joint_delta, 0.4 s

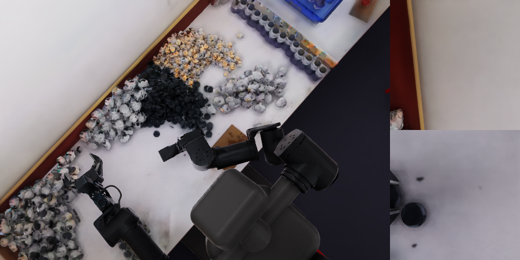R joints -8 -13 54 -94 65 74 77, 301 -101 13, 1 0 -100, 93 -36 1, 27. L joints 1 11 -4 -91 8 13 -5, 567 238 168, 96 -13 -24, -15 -99 -3, 107. Camera 175 7 1433, 11 -12 -99, -74 -67 0

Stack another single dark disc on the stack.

R488452538442526482559486
